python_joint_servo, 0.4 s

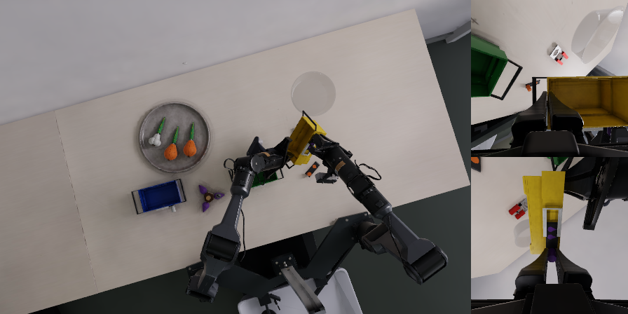R joints 14 78 -50 -16 19 -114, 366 -192 229, 74 18 -65, 30 78 55, 13. L joints -37 126 -94 -50 50 -44, 341 -99 129, -3 -68 -74, 61 -60 52, 3. Camera 339 94 1481, 4 -1 -100, -28 -96 0
right.servo_j([0.238, 1.357, -0.868, -0.275, 0.331, -1.996])
right.gripper.move(0.013)
left.servo_j([-0.640, 2.195, -1.641, -0.878, 0.873, -0.764])
left.gripper.move(0.003)

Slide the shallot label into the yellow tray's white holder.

right.servo_j([0.276, 1.360, -0.841, -0.318, 0.338, -1.934])
right.gripper.move(0.000)
left.servo_j([-0.640, 2.189, -1.641, -0.886, 0.859, -0.770])
left.gripper.move(0.000)
